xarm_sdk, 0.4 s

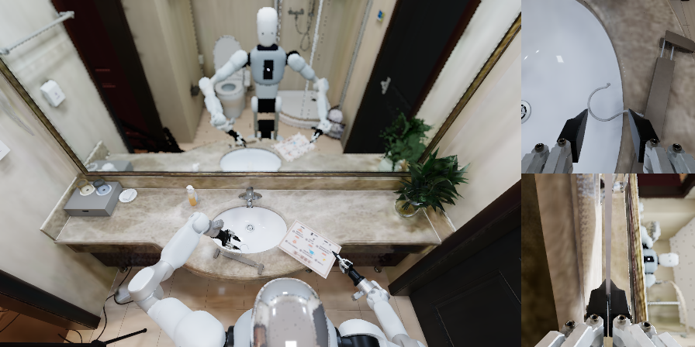R 479 -339 32, 82 57 0, 1 -2 100, 3. L 508 181 53, -2 -63 -78, -100 3 0, 46. Camera -86 67 1302, 67 0 -74, 1 -100 1
right.set_servo_cartesian([478.8, -338.7, 31.7, 89.8, -0.9, 124.7])
right.set_gripper_position(24)
left.set_servo_cartesian([508.3, 181.0, 53.3, 180.0, -39.1, -91.4])
left.set_gripper_position(381)

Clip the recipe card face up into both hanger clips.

right.set_servo_cartesian([423.3, -284.5, 53.3, 93.2, -27.6, 120.9])
right.set_gripper_position(0)
left.set_servo_cartesian([508.3, 181.1, 53.3, 180.0, -38.9, -91.4])
left.set_gripper_position(383)
